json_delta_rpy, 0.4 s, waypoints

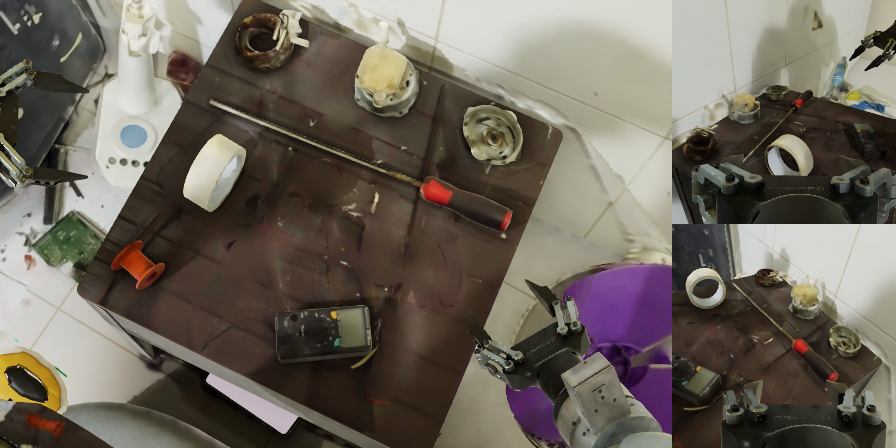R 451 -212 148, 45 63 -63, 86 -51 11, 70. L 381 271 178, 49 -75 -45, -83 -56 3, 103. Camera 139 -188 1203, 27 16 -95, 50 -86 0

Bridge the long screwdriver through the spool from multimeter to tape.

{"right": {"position": {"x": 41.6, "y": 31.9, "z": -26.2}, "rotation": {"roll": -1.3, "pitch": 0.1, "yaw": 10.8}, "grip": 0.61}, "left": {"position": {"x": 22.3, "y": -10.1, "z": -25.3}, "rotation": {"roll": -1.6, "pitch": -1.5, "yaw": -9.3}}}
